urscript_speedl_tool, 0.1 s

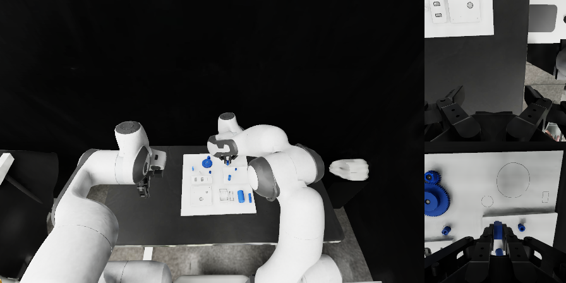R 108 1009 719, 8 100 -6, 100 -8 2, 11. L -234 786 438, -1 100 -2, 1 -2 -100, 85. Camera 1093, 2 76 65, 100 -2 0

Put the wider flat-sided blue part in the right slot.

speedl(in_tool([-0.058, -0.128, -0.012, -0.12, -0.07, -0.03]), a=5) # right
rq_move(255) # right
speedl(in_tool([0.000, 0.000, 0.000, 0.00, 0.00, 0.00]), a=5) # left
rq_move(0) # left
